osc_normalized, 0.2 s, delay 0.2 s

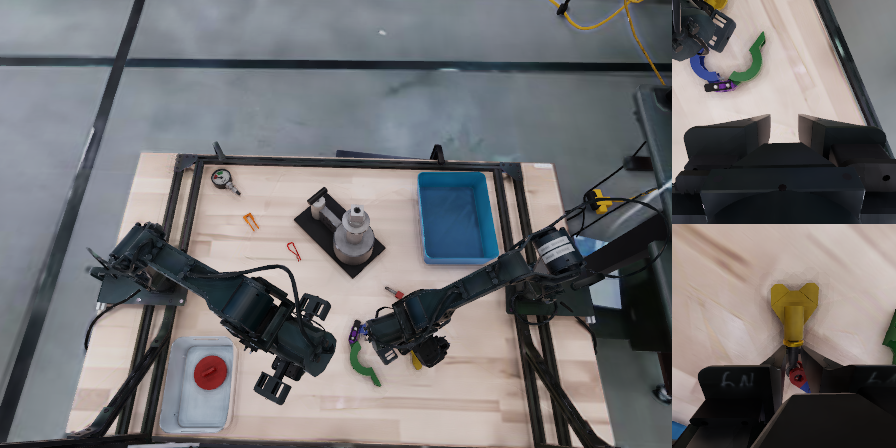R -128 -150 18, -8 -5 -100, -56 83 0, 16. L -205 68 244, -16 -32 -93, -91 41 2, 22. Camera -297 23 1031, 42 1 -91, 3 -100 1

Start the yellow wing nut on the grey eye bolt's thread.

[-0.003, 0.004, -0.003, 0.000, 0.000, 0.000, 1.00, 0.000, 0.000, 0.000, 0.000, 0.000, 0.000, 0.45]
